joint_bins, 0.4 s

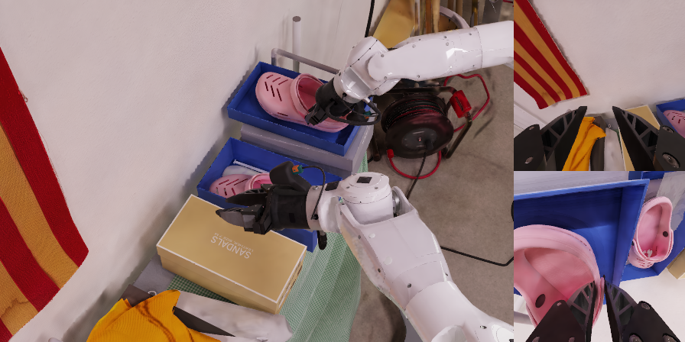R joints 27 -67 -36 -65 -16 -35 42, 650 -145 363, 50 3 -86, 9 99 9, 13. L joints -48 -48 43 -100 -121 20 51, 629 244 523, 92 21 -33, 7 -91 -40, 49. Camera 285 773 1469, 28 -53 -80, -88 -47 0

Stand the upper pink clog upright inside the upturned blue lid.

126 128 127 126 126 132 127 132 142 106 111 141 78 127 145 120
